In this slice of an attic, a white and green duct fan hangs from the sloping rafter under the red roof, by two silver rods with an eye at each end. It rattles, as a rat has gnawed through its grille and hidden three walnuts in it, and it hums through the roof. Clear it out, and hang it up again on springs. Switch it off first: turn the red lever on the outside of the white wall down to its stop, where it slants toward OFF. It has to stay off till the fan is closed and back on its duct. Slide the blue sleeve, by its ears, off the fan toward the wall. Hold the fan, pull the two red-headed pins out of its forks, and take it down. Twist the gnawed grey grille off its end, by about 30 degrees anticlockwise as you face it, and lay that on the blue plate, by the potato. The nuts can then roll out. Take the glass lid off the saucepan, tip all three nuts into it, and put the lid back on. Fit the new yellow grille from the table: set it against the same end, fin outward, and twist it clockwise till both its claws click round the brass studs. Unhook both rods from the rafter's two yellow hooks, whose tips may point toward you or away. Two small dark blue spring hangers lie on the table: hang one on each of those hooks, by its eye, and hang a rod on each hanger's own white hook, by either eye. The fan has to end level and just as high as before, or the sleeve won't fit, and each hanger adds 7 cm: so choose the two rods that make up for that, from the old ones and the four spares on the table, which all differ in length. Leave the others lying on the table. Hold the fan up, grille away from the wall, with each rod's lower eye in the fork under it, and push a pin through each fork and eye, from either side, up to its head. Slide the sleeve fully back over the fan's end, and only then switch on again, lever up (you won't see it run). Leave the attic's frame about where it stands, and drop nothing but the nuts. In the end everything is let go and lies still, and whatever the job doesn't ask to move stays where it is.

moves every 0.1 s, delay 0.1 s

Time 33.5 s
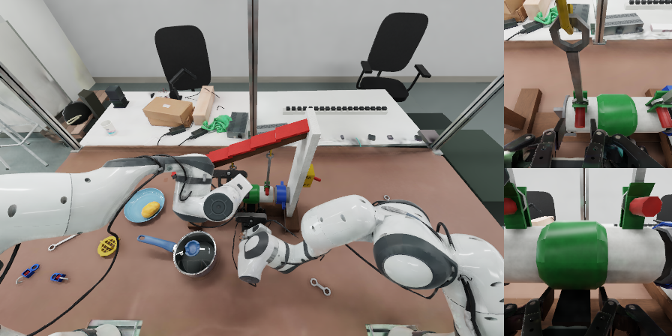C551 R499710364502528596600501497061e582606285 L480677358502579561600500497036e389570266

hold
hold
hold
hold
hold
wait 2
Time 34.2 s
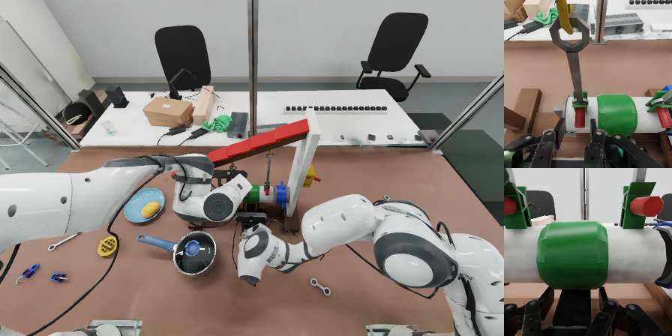C551 R499710363502529596600501497061e582606285 L480677358502579561600500497036e389570266

hold
hold
hold
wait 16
R501500500500500500460 L499501503
R501500500500500500460 L499503507499501500500
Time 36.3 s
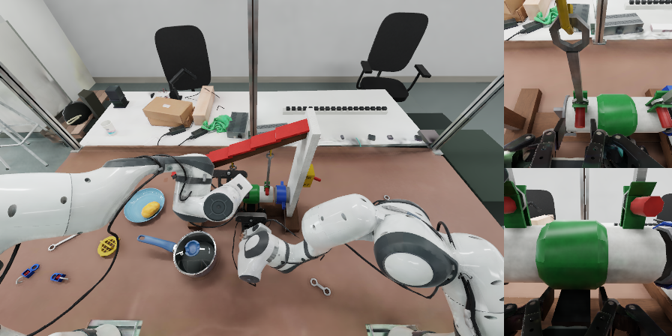C551 R499710363502529596600501497060e582606285 L480677358502579561600500497036e389570266

R501500499500500500460 L499506510
R501500499500500500460 L500509512
R501500500500500500460 L502512512
R501500500500500500460 L504514511
R501500499500500500460 L505513509
